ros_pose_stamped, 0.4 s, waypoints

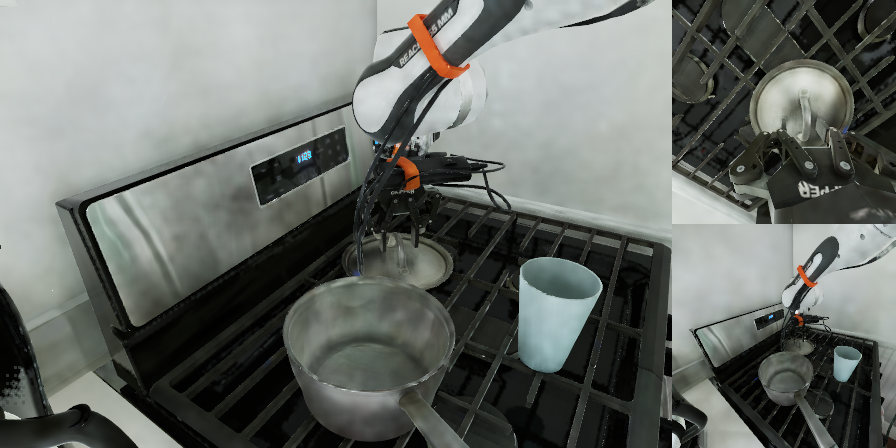R 634 -217 106, -2 1 -100, 71 70 -1, 54. Camera 334 387 502, 52 -72 -47, -82 -57 -4
pose: {position: {x: 0.6345, y: -0.2167, z: 0.1059}, orientation: {x: -0.384, y: -0.923, z: 0.001, w: 0.010}}
gripper: {position: 0.0543}

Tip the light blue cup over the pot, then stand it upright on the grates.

pose: {position: {x: 0.6022, y: -0.2106, z: 0.1705}, orientation: {x: -0.411, y: -0.906, z: -0.058, w: 0.084}}
gripper: {position: 0.0876}
